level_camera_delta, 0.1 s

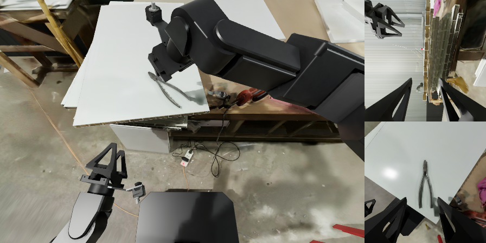R -37 278 323, -34 87 36, 73 0 68, 66. L -182 392 132, 15 0 99, 0 100 0, 56. Base. Camera 524, 0 87 50, 100 0 0

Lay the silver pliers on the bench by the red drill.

R500500500500500500499 L500500500500500500501 B510501500
